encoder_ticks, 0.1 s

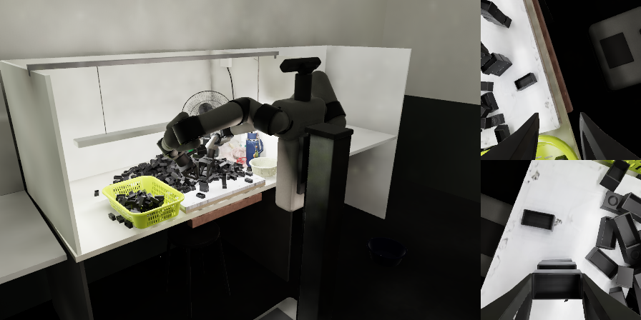R joints -49 0 -57 -49 -8 5 -66, 505 87 80, -16 43 -89, 93 36 1, 41. L joints -13 88 -24 -121 12 -15 -59, 371 221 161, 0 -57 -82, -94 28 -19, 35. Camera -848 990 753, 72 -60 -34, -64 -77 0
1485,2053,1403,1492,1957,2101,1293,41,1901,3049,1775,670,2184,1880,1379,35

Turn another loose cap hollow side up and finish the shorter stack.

1494,2041,1412,1512,1942,2086,1291,36,1901,3049,1775,670,2184,1880,1379,37
